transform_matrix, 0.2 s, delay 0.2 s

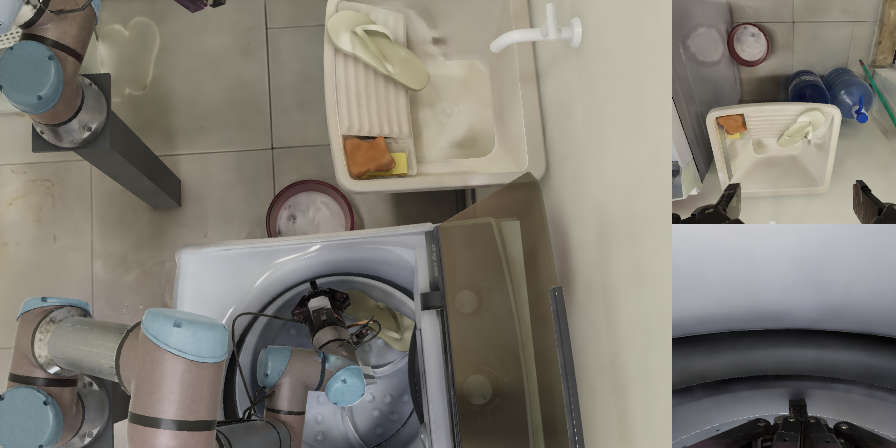R 484 -81 577, -17 66 -73, 97 25 0, 0. L 377 362 1133, 51 1 -86, 0 100 1, 88. Camera 523 -193 2177, 1 15 -99, 100 -6 0
right matrix: -0.184 0.968 -0.172 0.484 0.708 0.251 0.660 -0.081 0.682 0.000 -0.731 0.577; gripper: 0.000
left matrix: -0.861 0.002 0.508 0.377 0.006 1.000 0.005 0.362 -0.508 0.007 -0.861 1.133; gripper: 0.088

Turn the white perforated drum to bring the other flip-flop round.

right matrix: -0.359 0.869 -0.341 0.426 0.637 0.495 0.591 -0.103 0.682 -0.004 -0.731 0.578
